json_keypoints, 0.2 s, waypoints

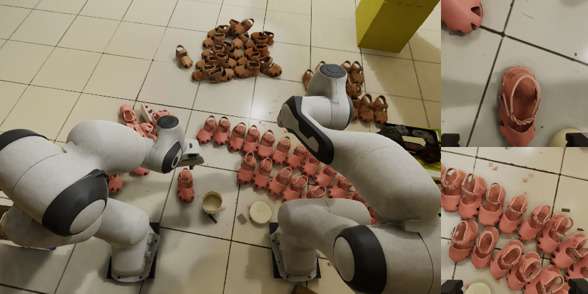R 323 -312 322, -1 -1 -100, 3 -100 1, 78. L 246 142 147, -12 -2 -99, 15 -99 0, 78. Camera -182 -6 1109, 48 -1 -88, 0 -100 1
{"right": {"points": [324.1, -311.3, 441.8, 321.8, -263.5, 321.4, 324.6, -361.4, 322.3]}, "left": {"points": [260.4, 144.0, 265.6, 253.2, 93.5, 146.4, 238.0, 190.3, 146.6]}}

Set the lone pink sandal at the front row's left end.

{"left": {"points": [260.8, 134.9, 251.7, 252.6, 83.5, 133.0, 235.7, 180.0, 132.8]}}
